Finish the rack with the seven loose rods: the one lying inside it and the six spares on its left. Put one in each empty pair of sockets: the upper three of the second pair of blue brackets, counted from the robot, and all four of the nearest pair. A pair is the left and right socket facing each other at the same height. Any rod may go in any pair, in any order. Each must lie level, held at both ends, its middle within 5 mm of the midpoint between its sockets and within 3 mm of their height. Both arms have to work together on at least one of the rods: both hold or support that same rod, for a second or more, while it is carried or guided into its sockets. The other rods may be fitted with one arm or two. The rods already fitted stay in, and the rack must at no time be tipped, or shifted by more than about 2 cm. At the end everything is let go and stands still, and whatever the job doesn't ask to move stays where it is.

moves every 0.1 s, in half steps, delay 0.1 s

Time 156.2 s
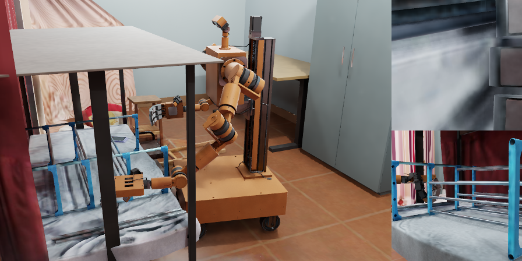C520 R457688863523488403556420523114e579656926 L418727625506597524444524421035e538647638 E500543

L498504502
L497506504
L499506504
L499504504
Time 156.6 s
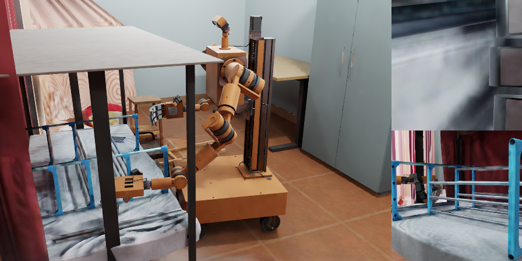C520 R457688863523488403556420523114e579656926 L418728625507597524444524421035e537648638 E500543

L500504502
hold
L500504502
L500504502
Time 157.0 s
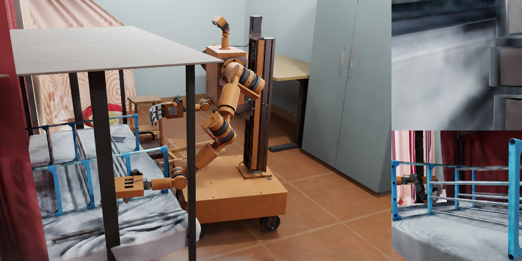C520 R457688863523488403556420523114e579656926 L417729625507597524444524421035e537648639 E500543

L500504502
L500504500
L500506500
L500506500
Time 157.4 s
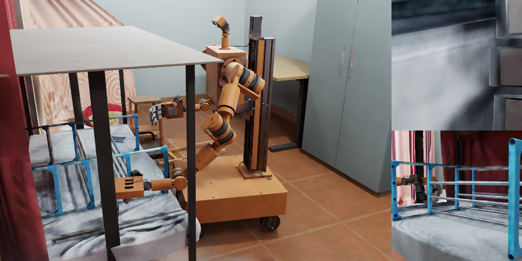C520 R457688863523488403556420523114e579656926 L418730625507597524444524421035e536649640 E500543

L500506500
L500504500
L500504500
L500506500
